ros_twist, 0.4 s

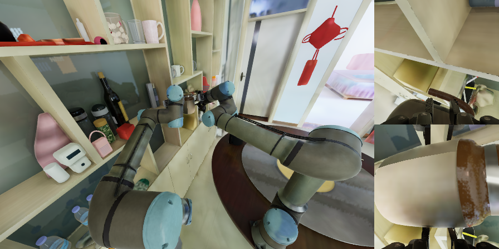R 563 117 575, 61 62 -49, 49 20 85, 22. L 503 228 582, 82 18 -54, 49 28 83, 22. Camera -247 21 915, 82 18 -54, 16 -98 -8

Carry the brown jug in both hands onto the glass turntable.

right_twist: {linear: {x: 0.009, y: -0.043, z: -0.034}, angular: {x: 0.00, y: 0.00, z: -0.09}}
right_gripper: {position: 0.022}
left_twist: {linear: {x: 0.018, y: -0.036, z: -0.035}, angular: {x: 0.00, y: 0.00, z: -0.10}}
left_gripper: {position: 0.022}
